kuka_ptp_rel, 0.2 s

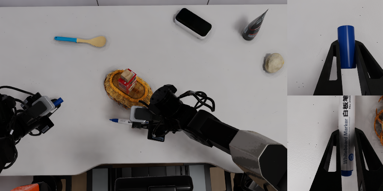R joints 51 106 -64 13 19 -25, 205 16 71, 11 61 -78, 99 -13 4, 15. L joints 9 81 -27 -3 -35 54, 266 275 75, 61 -48 -63, -75 -60 -28, 16. Camera 31 13 909, 30 0 -96, -1 -100 0

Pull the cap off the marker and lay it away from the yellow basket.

R: PTP_REL {A1 0.90, A2 2.47, A3 1.54, A4 -3.75, A5 0.07, A6 0.71}
R: GRIP(0.0)
L: PTP_REL {A1 5.90, A2 2.77, A3 0.10, A4 -0.35, A5 1.29, A6 -7.12}
L: GRIP(0.0)
